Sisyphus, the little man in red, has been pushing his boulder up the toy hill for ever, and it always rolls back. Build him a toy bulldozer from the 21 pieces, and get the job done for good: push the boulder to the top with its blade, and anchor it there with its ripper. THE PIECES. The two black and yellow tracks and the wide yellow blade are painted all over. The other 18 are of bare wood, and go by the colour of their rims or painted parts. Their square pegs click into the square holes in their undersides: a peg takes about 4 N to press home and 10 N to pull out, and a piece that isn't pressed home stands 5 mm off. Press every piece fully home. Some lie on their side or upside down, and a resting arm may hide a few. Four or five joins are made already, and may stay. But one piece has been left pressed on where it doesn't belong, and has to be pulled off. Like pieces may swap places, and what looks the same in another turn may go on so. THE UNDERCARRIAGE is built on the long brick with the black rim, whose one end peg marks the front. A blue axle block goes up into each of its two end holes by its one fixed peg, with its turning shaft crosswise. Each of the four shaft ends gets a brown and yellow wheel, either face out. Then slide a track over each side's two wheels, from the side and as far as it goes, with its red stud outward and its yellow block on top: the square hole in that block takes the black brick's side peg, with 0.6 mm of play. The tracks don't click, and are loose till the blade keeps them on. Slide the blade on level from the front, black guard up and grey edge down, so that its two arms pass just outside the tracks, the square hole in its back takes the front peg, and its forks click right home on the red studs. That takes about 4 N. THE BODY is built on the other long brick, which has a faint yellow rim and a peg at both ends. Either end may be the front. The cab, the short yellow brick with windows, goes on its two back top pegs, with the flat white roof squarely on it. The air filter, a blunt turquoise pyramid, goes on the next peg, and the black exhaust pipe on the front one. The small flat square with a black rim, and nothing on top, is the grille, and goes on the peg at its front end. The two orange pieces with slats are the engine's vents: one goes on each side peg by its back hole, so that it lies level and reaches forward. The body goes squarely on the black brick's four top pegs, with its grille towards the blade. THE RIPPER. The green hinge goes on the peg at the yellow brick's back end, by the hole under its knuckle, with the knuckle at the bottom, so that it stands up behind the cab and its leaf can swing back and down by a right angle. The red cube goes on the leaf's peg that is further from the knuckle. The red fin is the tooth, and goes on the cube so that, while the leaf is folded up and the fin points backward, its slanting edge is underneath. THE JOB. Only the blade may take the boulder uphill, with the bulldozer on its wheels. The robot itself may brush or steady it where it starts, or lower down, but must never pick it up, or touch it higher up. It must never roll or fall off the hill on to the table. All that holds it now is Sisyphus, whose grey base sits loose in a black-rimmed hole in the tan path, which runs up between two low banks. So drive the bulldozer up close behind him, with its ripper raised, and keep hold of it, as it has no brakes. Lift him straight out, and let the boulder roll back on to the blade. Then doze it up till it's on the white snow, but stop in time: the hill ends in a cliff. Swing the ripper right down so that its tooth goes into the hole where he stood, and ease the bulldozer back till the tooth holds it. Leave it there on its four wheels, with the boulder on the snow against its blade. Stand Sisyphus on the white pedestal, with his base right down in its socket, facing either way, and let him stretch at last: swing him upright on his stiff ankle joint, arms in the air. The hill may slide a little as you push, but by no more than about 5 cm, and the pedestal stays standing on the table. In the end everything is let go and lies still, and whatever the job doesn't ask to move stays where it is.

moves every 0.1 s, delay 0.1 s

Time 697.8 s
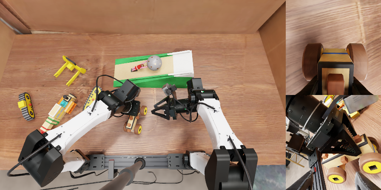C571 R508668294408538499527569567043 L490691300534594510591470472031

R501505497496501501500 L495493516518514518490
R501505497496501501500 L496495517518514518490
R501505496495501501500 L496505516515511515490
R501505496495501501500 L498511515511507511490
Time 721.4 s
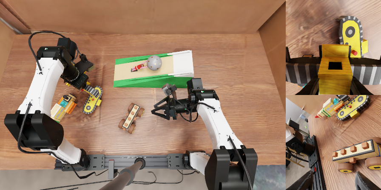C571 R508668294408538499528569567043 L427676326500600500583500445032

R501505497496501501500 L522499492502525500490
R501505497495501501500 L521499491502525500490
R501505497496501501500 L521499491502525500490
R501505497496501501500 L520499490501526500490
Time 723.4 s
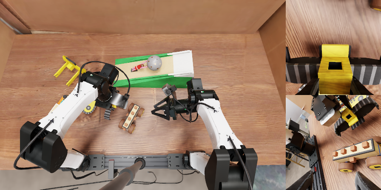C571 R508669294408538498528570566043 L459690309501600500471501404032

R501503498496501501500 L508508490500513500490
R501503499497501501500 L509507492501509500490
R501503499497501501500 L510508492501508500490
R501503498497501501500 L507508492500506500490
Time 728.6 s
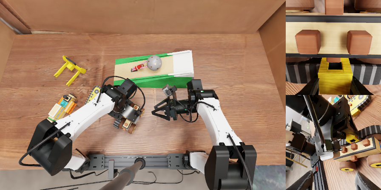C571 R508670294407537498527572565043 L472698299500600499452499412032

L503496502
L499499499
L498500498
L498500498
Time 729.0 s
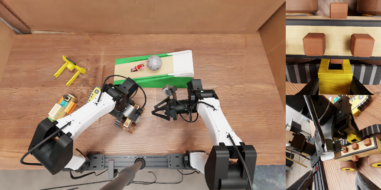C571 R508670294407537498527572565043 L473698300501600499453500412032

L497500497
L497500497
L497500497
L497500497
L497500497
L497500497
L497500498
L497500498
L497500498
L498500498
L498500498
L498500498
L497500498
L498500498499500501490
L500500498
L501500499
L501500499
L501500499
L502500498
L503500498
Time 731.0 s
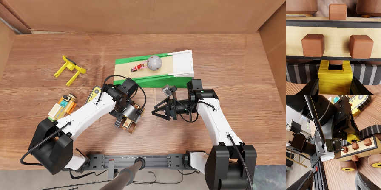C571 R508670294407537498527572564043 L473698300501600499454500411032

L503500498
L504500498
L505500497
L505500497
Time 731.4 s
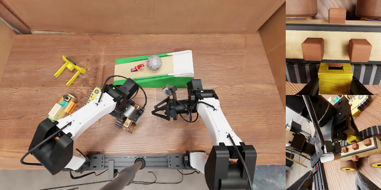C571 R508670294407537498527572564043 L474698299501600499454500411032

L505500498
L505500498
L506500498
L507500498
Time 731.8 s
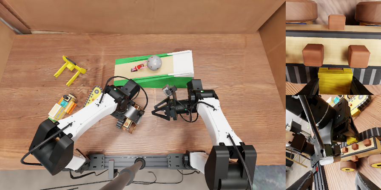C571 R508670294407537498527572564043 L475698298501600499454500411032

L507500498
L506500499
L504500500
L502500502
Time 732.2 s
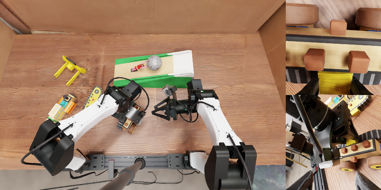C571 R508670294407537498527572564043 L476698297501600499454500411032

L501500502
L501500502
L501500502
L501500502
L501500502
L501500502
L502499502
L502499502
L502499502
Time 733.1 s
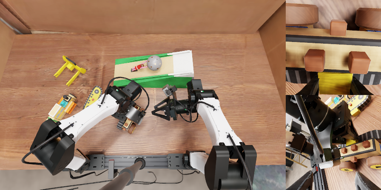C571 R508670294407537498527572564043 L476698297500600498454499411032

L502499502
L502499502
L501499502
L501499502
L501499502
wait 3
L502499500500502500490
L502499499500504499490
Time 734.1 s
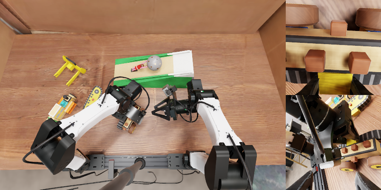C571 R508670294407537498527572564043 L476698297500600498454499411032

L503499499500504499490
L504499498500503499490
L504499498
L504499498
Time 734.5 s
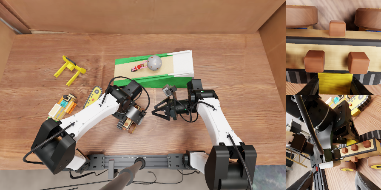C571 R508670294407537498527572564043 L477698297500600498452498412032

L502499499
L501500500
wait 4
R503496505502502500500 L501499500500501500514
R506491510503504500500 L501499500500501500512
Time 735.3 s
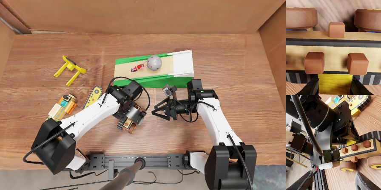C571 R509670294407537498527572564043 L477698297500600498451498413032

R512488514504506500500 L502493502501500499510
R516486515504508500500 L503487503502500498500
R516488513504508500500 L503482503503500498500
R515489510504507500500 L502479503503500498500
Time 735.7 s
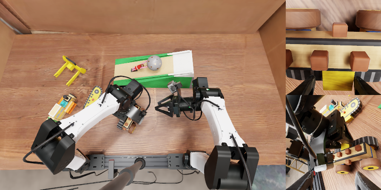C571 R513667298407537506532571563043 L478696298501600498451499413043

R511490506504505500500 L501475502503499498500
R509491504504504500500 L500472502503499497500
R504498499502502500500 L497470503505496496500
R501505495499500500500 L494469504507493496500
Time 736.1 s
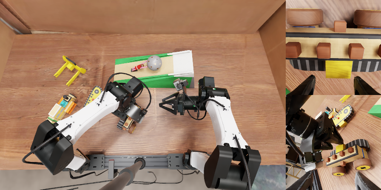C571 R517666301408537512536571560043 L478691298501600498451499413043

R499505494 L489477506509488495500
R499505494 L483486509511483495500
R499505494 L477495508511479495500
R500505494 L471503504510477497500
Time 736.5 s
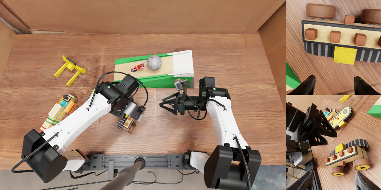C571 R517666301408537512536571560043 L477685300508599507459510409043

R499505494 L470505503509476497500
R499505495 L470505503509476497500
R500505495 L470504504510475496500
R500505495 L470505503510475496500
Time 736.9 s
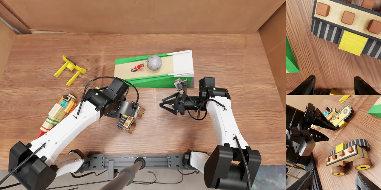C571 R517666301408537512536571560043 L471686303512597519479521405043

R500505495 L470505503510475495540
R499505495 L470505503510475495540
R500505495 L470505502509475495524
R500505495 L470506501509475494507
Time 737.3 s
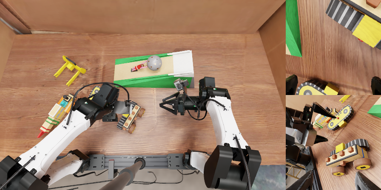C571 R517666301408537512536571560043 L464686305515593533502533406083

R499505495 L470507501509476494500
R499505495 L470507500509476493500
R499505495 L470508499509476493500
R499505495 L471508499509476493500
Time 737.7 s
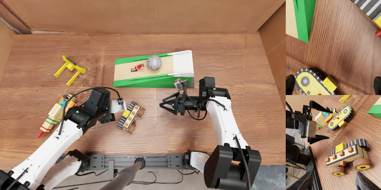C571 R517666301408537512536571560043 L458687307516588546524541412087

R499505495 L470508498509476492500
R499504495 L470509498509475492500
R500503496 L470509497509476491500
R500501498 L471510497509476491500
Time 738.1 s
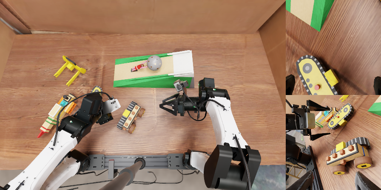C571 R517666300408537511536572559043 L452687308514580558546547424087

L470511496509476491500
L470511496509476490500
L470511495509477490500
L471512494509477489500
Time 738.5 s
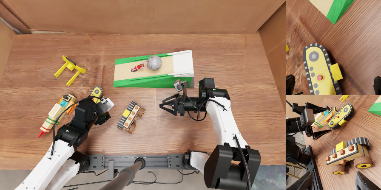C571 R517667300408537511536572560043 L445688308510571569565548441087

L473512494508479490500
L474513495507480491500
L478515499505484493500
L482517501502487495500
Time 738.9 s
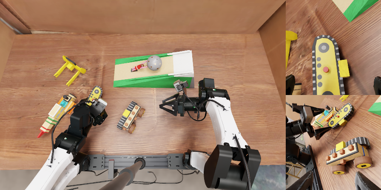C571 R517667300408537511536572560043 L440689308506563578578545457087

L485518501500490497500
L488519499499492499500
L489520497498493500500
L490519498497494500500
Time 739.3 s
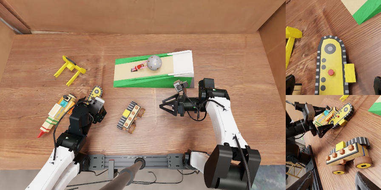C571 R517667300408537511536572560043 L438691311504560580582543464087

L489519498497494500500
L489516497498494500500
L491514495498495500500
L492513493498496501500
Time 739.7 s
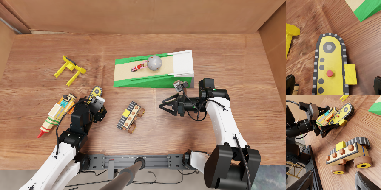C571 R517667300408537511536572560043 L437694312503561579583543464087

L492512493498496501500
L492511493498496500500
L492511494498496500500
L492511494498496500500
L492510494498496500500
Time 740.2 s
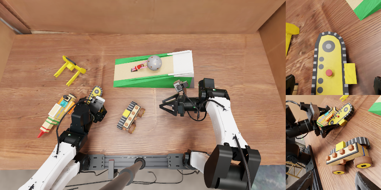C571 R517667300408537511536572560043 L437694312502562579583543464087

L492509494499496500500
L493509494499496500500
L493509494499496500500
L493509494499496500500
L493509494499496500500
L493509494499496500500
L494507495499496500500
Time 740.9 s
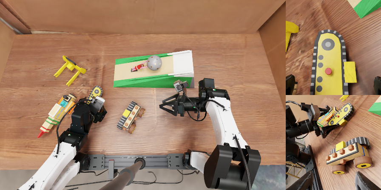C571 R517667300408537511536571560043 L437695312502562578583542464087

L494506496500497501500
L494505496500497501500
L494506496499497501500
L494506496499497501500
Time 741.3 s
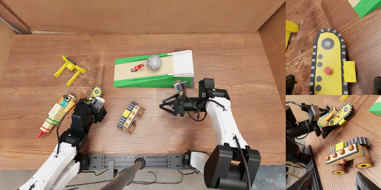C571 R517667300408537511536571560043 L437695312502562578584542465087

L494505496499497501500
L494506496499497501500
L494505496499497501500
L494506496499497501500
L494505496499497501500
L494505496499497501500
L494505500499497499500
L494504504499497497500
L495506509498498495500
L497505512498499493500
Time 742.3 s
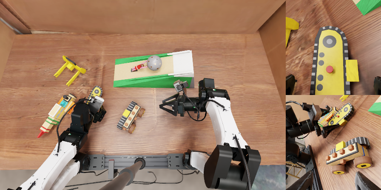C571 R517667300408537511536571560043 L435697312501563577584541466087

L499507517498500490500
L500505522498501488500
L502501517499501490500
L504500515501501493500
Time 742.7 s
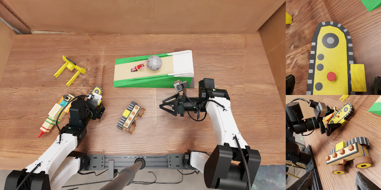C571 R517667300408537511536571560043 L434702316505567574588533465087

L505499516503501496500
L502499513502500498500
L500500512
L500498513502499498500
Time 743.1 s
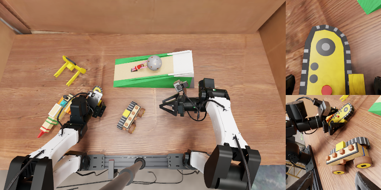C571 R517667300408537511536571560043 L435704319508568573588529463087

L500499513
L499498512
L499498508
L498498504501498499500
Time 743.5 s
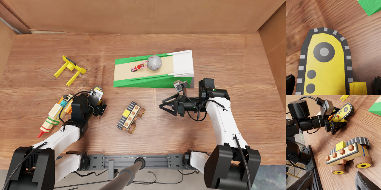C571 R517667300408537511536571560043 L435706321509568573588529463087

L498499501
L498499501
L498499500
L498499500
L498499501
L498499500
L498499500
L498499500
L498499500
L498499500
L498499500
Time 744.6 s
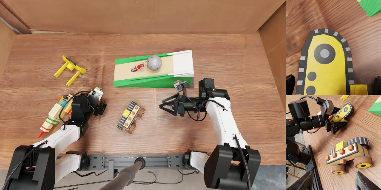C571 R517667300408537511536571560043 L435706321509568573589528463087

hold
hold
hold
L498500500500500501460
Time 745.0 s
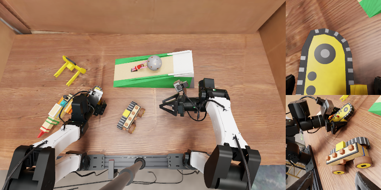C571 R517667300408537511536571560043 L435706321509567573589528464087

L499500500500500501460
L500500500500500501460
L500500500500500500460
L500500500500501500460
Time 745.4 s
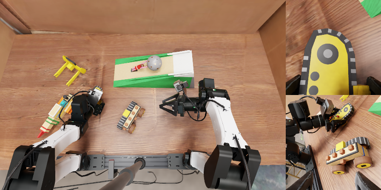C571 R517667300408537511536571560043 L435706321508567574589528464071

hold
hold
hold
hold
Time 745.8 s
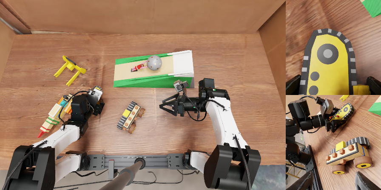C571 R517667300408537511536571560043 L435706322508567574589528465071

R499499500502500499528 L502493502502501500490
R498498500505500498528 L502485505504501500490
R496500500507499497514 L502478506504501500490
R494502502509498495500 L503475507504501500490
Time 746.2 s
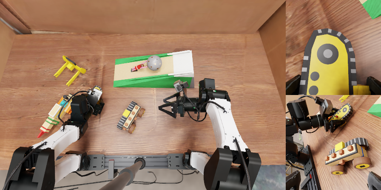C571 R517666300408538513537568563071 L435705321508567574589528465071

R492508503509498494500 L505470510504501498490
R490512503510497493500 L507465512505501496490
R489516504511498493500 L516469513504501490490
R488519505512499492500 L525473515503502484490
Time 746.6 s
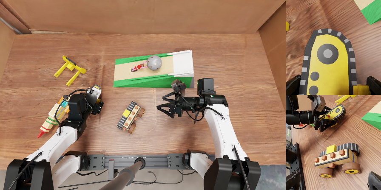C571 R515668302411541518540554574071 L435699321509567574590527465071

R487518505512500493500 L532479514500502479490
R487516505512501494500 L538483513498503476490
R487513505512502495500 L540485511496504474490
R487511505512502496500 L541486509495504474490
